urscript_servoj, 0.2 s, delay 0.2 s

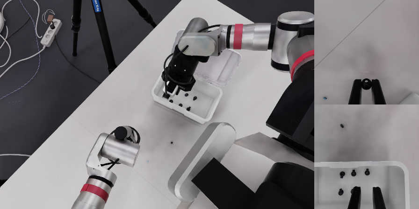R joints -31 -59 32 -86 98 -67 4, 301 -277 123, -7 37 -93, 99 17 0, 18. L joints -62 20 -75 -68 46 54 -30, 316 -18 43, 11 -19 -98, 75 -62 21, 14. Camera 151 19 940, 19 -24 -95, -78 -62 0
servoj([-0.5441, -1.0382, 0.5614, -1.5016, 1.7127, -1.1626, 0.0709]) # right
rq_move(204) # right
servoj([-1.0833, 0.3485, -1.3003, -1.1784, 0.8003, 0.9362, -0.5321]) # left
rq_move(214) # left

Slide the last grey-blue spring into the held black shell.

servoj([-0.8147, 0.6917, -1.0548, -1.4870, 0.4943, 0.5234, -0.4426]) # left
rq_move(255) # left
